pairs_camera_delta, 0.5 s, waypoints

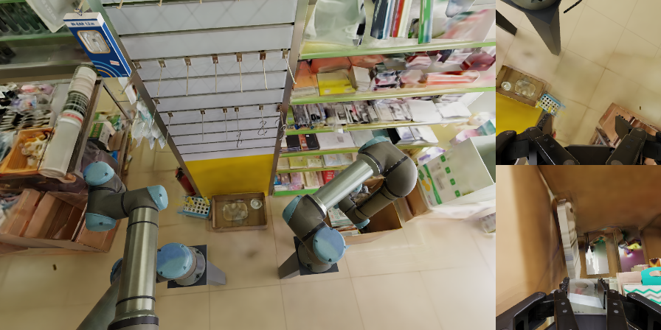R 656 205 1527, 31 33 89, 5 93 -36, 41. L -482 176 966, -13 49 86, -87 36 -34, 87. Camera 2245, -2 -47 -88

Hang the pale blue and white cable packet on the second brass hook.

R: position x=+0 y=-3 z=-1 rotation rx=-0.2 ry=+0.0 rz=+0.2 grip=-41 | L: position x=-1 y=-1 z=-1
